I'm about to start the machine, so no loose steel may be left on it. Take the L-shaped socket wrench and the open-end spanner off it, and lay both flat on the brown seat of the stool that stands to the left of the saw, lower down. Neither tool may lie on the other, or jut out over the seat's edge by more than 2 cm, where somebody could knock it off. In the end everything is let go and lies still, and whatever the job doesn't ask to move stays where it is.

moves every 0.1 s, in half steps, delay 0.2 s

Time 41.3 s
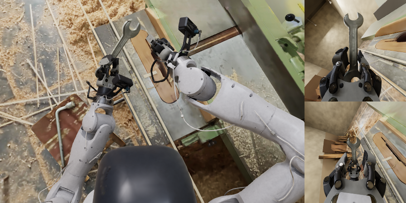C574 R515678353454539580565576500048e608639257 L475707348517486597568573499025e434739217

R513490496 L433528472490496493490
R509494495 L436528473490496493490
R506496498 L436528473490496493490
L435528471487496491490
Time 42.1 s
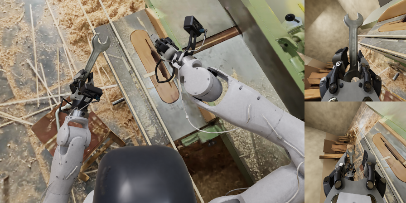C574 R518675352454539580565576500048e610638255 L450717337511499599577563492025e426737199

L439536468487494491490
L444542466487496491490
L449544467487496491490
L455550467487496491490
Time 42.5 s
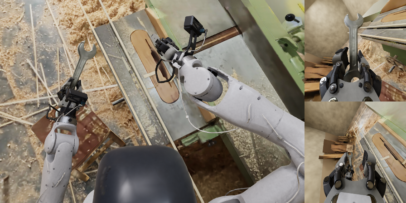C574 R518675352454540580565576500048e610638255 L438725331508508599582556489025e424735191

L463554467487496491490
L465556466487496491490
L472562467485496492490
L480570466485496490490
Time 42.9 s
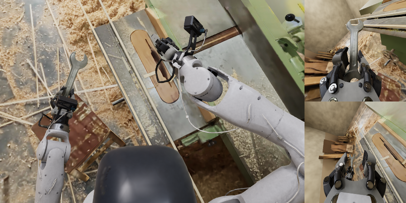C574 R518675352454540580565576499048e610638255 L429736323506516598586549487025e424732183

L486570467486496489490
L488570466487496491490
L490572467487496491490
L490570467486496489490
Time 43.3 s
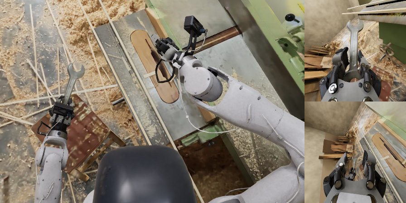C574 R518675352454540580565576499048e610638255 L427747318505524597589543485025e425730178

L490570467486496489490
L492572467487496491490
L495572468487496491490
L495572468488496489490
